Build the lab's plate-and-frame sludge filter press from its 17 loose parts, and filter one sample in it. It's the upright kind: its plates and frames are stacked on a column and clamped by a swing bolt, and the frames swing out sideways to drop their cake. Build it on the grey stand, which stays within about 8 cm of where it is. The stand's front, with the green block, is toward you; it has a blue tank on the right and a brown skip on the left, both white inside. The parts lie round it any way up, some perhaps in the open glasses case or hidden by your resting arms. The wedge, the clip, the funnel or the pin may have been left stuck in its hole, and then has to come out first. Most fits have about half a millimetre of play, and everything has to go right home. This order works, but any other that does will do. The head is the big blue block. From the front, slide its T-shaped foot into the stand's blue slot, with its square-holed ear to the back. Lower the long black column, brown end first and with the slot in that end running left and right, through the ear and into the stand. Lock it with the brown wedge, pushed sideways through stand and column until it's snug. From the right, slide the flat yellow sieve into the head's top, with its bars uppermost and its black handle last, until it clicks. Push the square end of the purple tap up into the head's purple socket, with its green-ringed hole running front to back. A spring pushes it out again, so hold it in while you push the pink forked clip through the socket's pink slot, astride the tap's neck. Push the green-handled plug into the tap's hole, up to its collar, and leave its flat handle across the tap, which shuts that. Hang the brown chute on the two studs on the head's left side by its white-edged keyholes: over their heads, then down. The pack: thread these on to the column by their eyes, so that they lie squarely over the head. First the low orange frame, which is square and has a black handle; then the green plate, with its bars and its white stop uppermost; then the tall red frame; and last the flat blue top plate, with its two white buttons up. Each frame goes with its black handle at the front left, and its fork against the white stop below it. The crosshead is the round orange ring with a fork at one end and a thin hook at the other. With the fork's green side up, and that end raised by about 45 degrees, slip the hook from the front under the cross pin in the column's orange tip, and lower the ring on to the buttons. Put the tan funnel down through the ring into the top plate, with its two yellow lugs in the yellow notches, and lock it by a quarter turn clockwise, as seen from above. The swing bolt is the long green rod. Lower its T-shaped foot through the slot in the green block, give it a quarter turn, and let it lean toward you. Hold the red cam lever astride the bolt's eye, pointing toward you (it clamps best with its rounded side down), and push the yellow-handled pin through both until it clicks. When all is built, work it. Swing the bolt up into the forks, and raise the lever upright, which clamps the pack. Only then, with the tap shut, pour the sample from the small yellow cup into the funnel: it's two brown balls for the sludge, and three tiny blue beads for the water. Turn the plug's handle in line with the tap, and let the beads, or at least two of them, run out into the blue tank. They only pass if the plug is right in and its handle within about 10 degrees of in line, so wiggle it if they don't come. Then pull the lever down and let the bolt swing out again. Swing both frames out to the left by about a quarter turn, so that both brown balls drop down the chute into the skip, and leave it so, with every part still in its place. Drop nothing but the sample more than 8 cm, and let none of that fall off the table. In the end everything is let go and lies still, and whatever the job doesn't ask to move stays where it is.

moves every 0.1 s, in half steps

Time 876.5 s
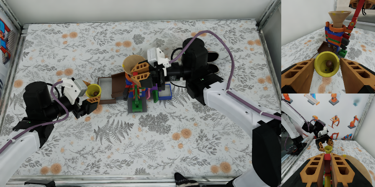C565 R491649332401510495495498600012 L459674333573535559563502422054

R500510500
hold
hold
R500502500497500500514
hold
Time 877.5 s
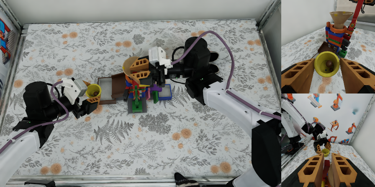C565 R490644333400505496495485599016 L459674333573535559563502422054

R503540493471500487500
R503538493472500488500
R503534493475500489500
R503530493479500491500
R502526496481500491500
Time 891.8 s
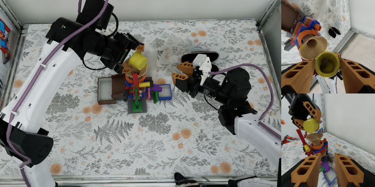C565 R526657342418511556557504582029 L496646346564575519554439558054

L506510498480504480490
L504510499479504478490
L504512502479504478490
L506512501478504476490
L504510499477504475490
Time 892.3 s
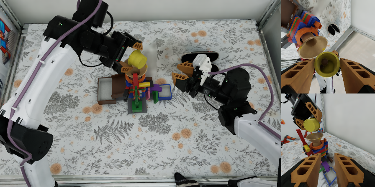C565 R526657342418511556557504582029 L496645346571570513548440563054

L504510499476504473490
L504512499475504471490
L504514499475504471490
L504512499473506473490
L504510499473506470490
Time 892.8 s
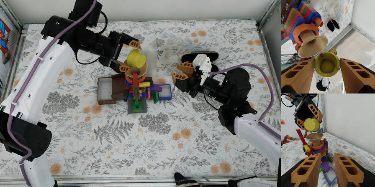C565 R526657342418511556557504582029 L495646347578562506541442570054

L504508499475506471490
L503504498477504472490
L505502497482504478490
L504506495486504483490
L504506495488504487490
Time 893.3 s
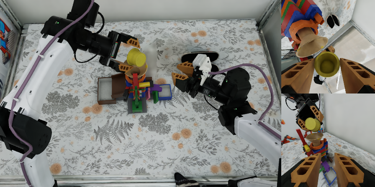C565 R526657342418511556557504582029 L496646347583555501536444574054

L502508496489504488490
L500510497490504490490
L500508497491502491490
L502506499495502493490
hold
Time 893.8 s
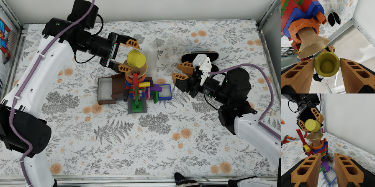C565 R526657342418511556557504582029 L496647347586552498534445576054

hold
hold
hold
hold
hold
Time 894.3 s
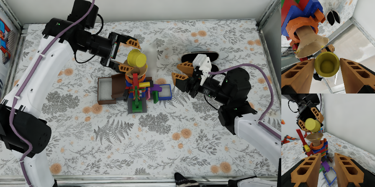C565 R526657342418511556557504582029 L496646347586550498534445576054

hold
hold
R491524491492514503500 L490486507509502506490
R483546483485528506500 L480470514520506508490
R479562478481540508500 L466464517534510513490
R486542488487550512500 L452468512543514516490
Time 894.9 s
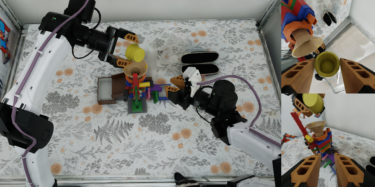C565 R520671336422522559562515577029 L494642350586551501536437569054

R496522501493558515500 L444482504547516521490
R499512506496562515500 L442492502549518524490
R502516506496564518500 L442496502550518526490
R503524508493566517500 L442490502553518526490
R506532508491568519500 L442486502557518525490
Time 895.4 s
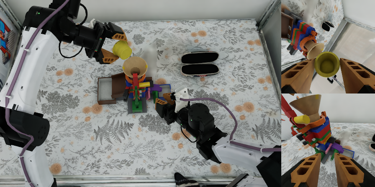C565 R514684329441531575581522555029 L484642353582557508548425547054

R507528507492568520500 L442478502560518526490
R510522507493566522500 L442494502562520525490
R509522506493566522500 L444510501563520523490
R507520507495564523500 L447524506568520523490
R500516507495562523500 L452524519574520521490
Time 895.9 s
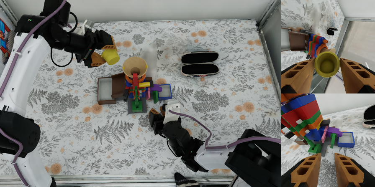C565 R512698324465540585593528525029 L475651353577563513559423522054

R503494518501548522500 L455520530580520522490
R510482520504536517500 L455516537581520521490
R515478521505524511500 L454514538584520521490
R510480517506518508500 L453512541584520521490
R503482515505512507500 L453512541582520522490
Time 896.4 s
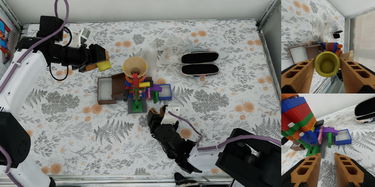C565 R513698325475538589593534512029 L466665356574563524566426490054

R500482514505510507500 L455510544582520522490
R499484513503508505500 L457510543582520522490
R499490508 L457508543582520522490
R501496504 L457506543582520522490
L457502546584520521490
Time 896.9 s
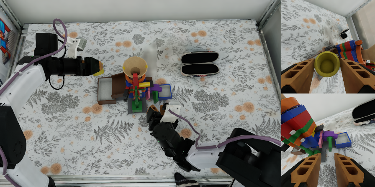C565 R513696327478536591593536508029 L458679360572559537570440460054

L459502546584520521490
L461504545581522521490
L465510544580524519490
L465520544577524519490
L466536542573524519490
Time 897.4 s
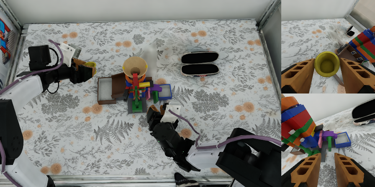C565 R513696327478536591593536508029 L449688365571550550569467435054

L466540539570524519490
L479514532558518515490
L484506529554516513490
L487504527549516514490
L486512525545514512490
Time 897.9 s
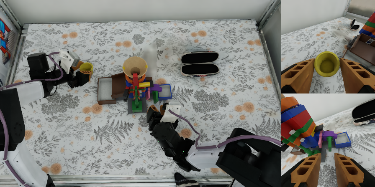C565 R513696327478536591593536508029 L444697369572541556564490424054

L490520517531510510490
L495516511525508507490
L501508509518506504490
L501504509515504504490
L500508507512504503490
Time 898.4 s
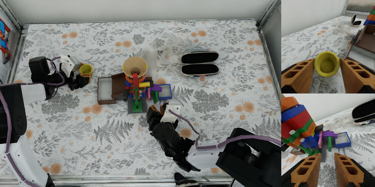C565 R513696327478536591593536508029 L443701370573538557562498422054

L502510506510504503490
L501512504510502503490
L501508504508502501490
L501502504508502501490
L500498507508502501490
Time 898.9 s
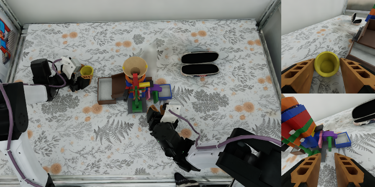C565 R513696327478536591593536508029 L443704370573538557561499421054

L500494507507502503490
L501494504507502503490
L501494504507502503490
L501494504507502503490
L501494504
L501496504
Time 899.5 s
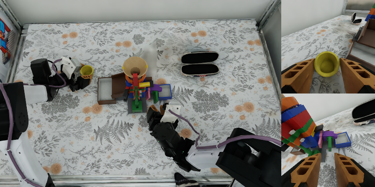C565 R513696327478536591593536508029 L443704371573537557561501421054

L500496503
L500498503
hold
hold
R503504508499500498490 L500502503
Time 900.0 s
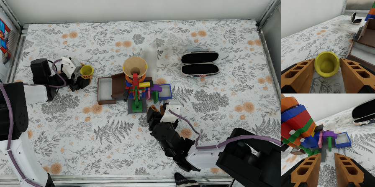C565 R513696327478536591593536508029 L443704371573537557561502421054

R504510517495502496490 L500504503
R502514523497500495494 L500506503
R501520529 L500506503
R503526528497500495500 L500502503500500500518
R499520526 L500500503500498500518
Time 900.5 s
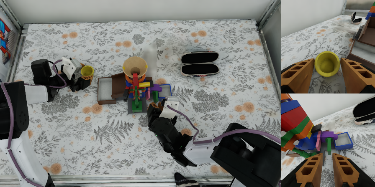C565 R512698330479538590593535507020 L443705371574536557560502420058

R496510525 L500500503500498500513
R495504523
R495502521 L498500501
R495502521 L497500500
R497498517 L493496493
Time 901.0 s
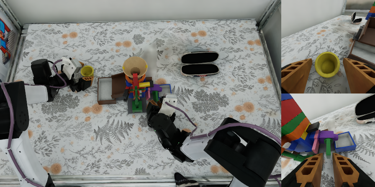C565 R512701334479540589594534506020 L443705371574536557560503420071

R497494512 L487492489
R499492508 L477486482
R499492508 L473480475
R499492508 L472472468
R499492508 L476462466
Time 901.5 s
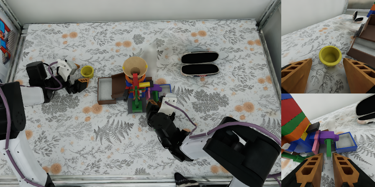C565 R511701334479540589594534507020 L439706369572537559562502422071

R500494507 L481454467
R501496504 L491460474
L494468475
L496474473
L493472473
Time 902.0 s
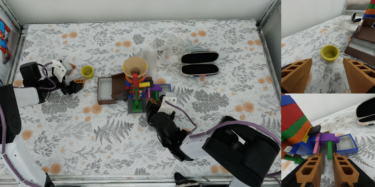C565 R511700335479538590593535507020 L435703367572536559562503422071

L491468474
L491466474
L493466473
L497470475
L500474480
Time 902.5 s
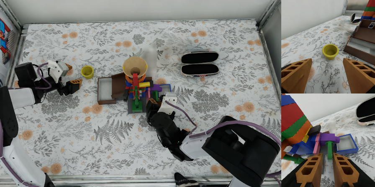C565 R511700335479538590593535507020 L433701365572536559562503422071

L504478482
L506478484
L506478484
L506478484
L503480488
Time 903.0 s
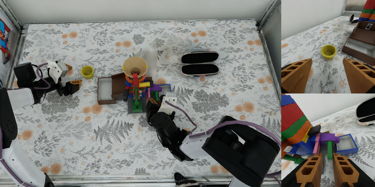C565 R511700335479538590593535507020 L433699364573536558561503421071

L501488492
L501498494
L499504496
hold
hold
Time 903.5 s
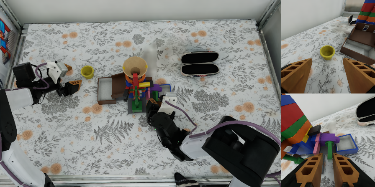C565 R511700335479538590593535507020 L433698363573536557561502421071

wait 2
R504502499
R506504501
R508504501
R508504501
R506504498
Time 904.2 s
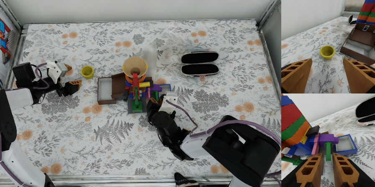C565 R512700336479538590593535507020 L433698363573536557561502421071

R505504497
R505504497500498497495
R505504497500498497495
R503502498500500497491
R502500499500500500492
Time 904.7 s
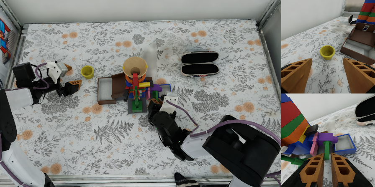C565 R512701336479539590594535507011 L433698363573536557561502421071

R500498500500500500494
R500498500500500500495
R500498500500500500495
R500498500500500500495
R500498500500500500505
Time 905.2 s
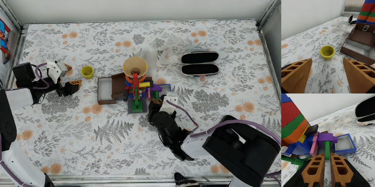C565 R512701336479539590594535507009 L433698363573536557561502421071

hold
hold
hold
R500498500505502489500 L515478487495500496500
R500498500509502479500 L531456471491498491500
R501498502508504477500 L531454468489498491500
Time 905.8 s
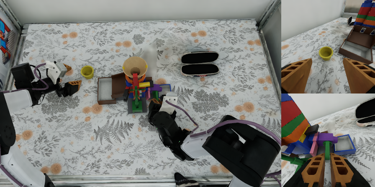C565 R513701336479539590594532508009 L434696361573536558561502421071

R503498505510506473500 L539452462483496487500
R502496503511508470500 L552462456477496485500
R502496503512510469500 L558472444470496482500
R502496503513510466500 L560470443467494482500
R503494505513510463500 L556470445467492482500
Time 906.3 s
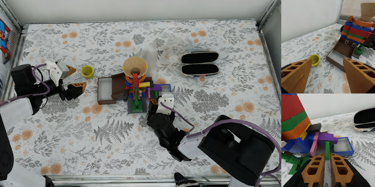C565 R513701336485537592598519509009 L442684352576532556561493421071

R503494505513508463500 L553476447466490483500
R503494505515508462500 L553482447466488483500
R502492506513506463500 L552486448464488484500
R501492504513506466500 L548490451464488484500
R501492504510504473500 L532496470472488488500
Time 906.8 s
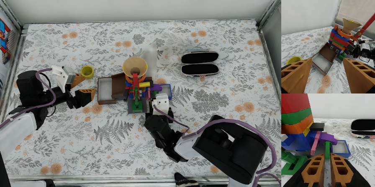C565 R513701336492533594600499509009 L455675340580530552559475423071

R501492504510504476500 L527506476473486490500
R499492506509504479500 L524514478474486491500
R498492504509504481500 L525512480478488493500
R498494504508504484500 L521504488485490496500
R498494504508502484500 L515500494490490497500
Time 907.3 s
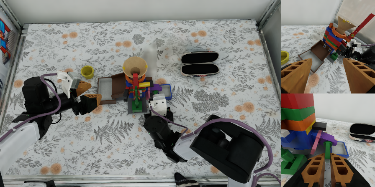C565 R513701336493531595599489510009 L460675333581532550559462429071

R498494504508502487500 L512502496490490497500
R498494504506502488500 L512504496492490499500
R498494504506502488500 L512500499494490499500
R498494504506502491500 L512498499496490498500
R497494502506502491500 L510498503497490500500
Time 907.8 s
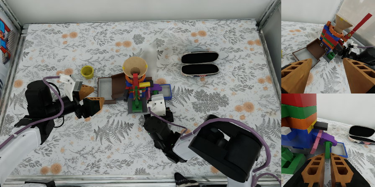C565 R513701336494531595598484511009 L462675330581532549559457431071

R497494502509500481500 L506500508497492500500
R497492502511496470500 L501500512500492500500
R497492502510494463500 L499500513501492502500
R497492502513490459500 L499500513502492503500
R495494503509488457500 L499500513502492503500
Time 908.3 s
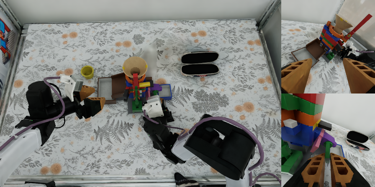C565 R514701336497526596593465513009 L463675330580532550559456433071

R495494503504488458500 L500500510501494502500
R494494502499486457500 L499500508
R493496500496484456500 L499502506
R490496500493484453500
R489496498491482450500
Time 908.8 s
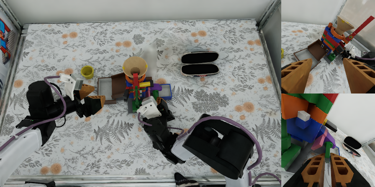C565 R514700337498526597582445517009 L463675331579532552561457434071

R489498498490480448500 L502504499
R489498498490480448500 L502504499
R489500498492480447500
R489500498493478446500
R488500497493478446500
